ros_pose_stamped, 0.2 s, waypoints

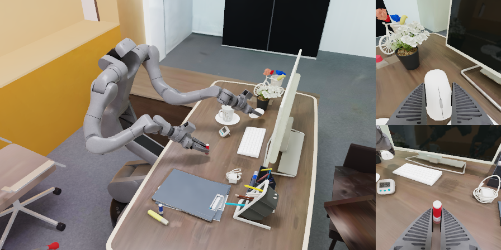R 494 -56 78, 71 39 -59, 47 -88 -2, 18. L 688 396 98, 49 64 -59, 79 -61 0, 61. Camera 901 -1460 1240, -29 77 -56, 94 35 0
right_pose: {position: {x: 0.4939, y: -0.0562, z: 0.0776}, orientation: {x: -0.866, y: -0.210, z: -0.439, w: 0.116}}
right_gripper: {position: 0.0180}
left_pose: {position: {x: 0.6881, y: 0.3958, z: 0.0983}, orientation: {x: -0.800, y: -0.395, z: -0.406, w: 0.201}}
left_gripper: {position: 0.0608}

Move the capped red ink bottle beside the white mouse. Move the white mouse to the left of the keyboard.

right_pose: {position: {x: 0.5068, y: -0.0341, z: 0.0833}, orientation: {x: -0.857, y: -0.230, z: -0.444, w: 0.122}}
right_gripper: {position: 0.0000}
left_pose: {position: {x: 0.6942, y: 0.4079, z: 0.0910}, orientation: {x: -0.793, y: -0.407, z: -0.403, w: 0.207}}
left_gripper: {position: 0.0200}
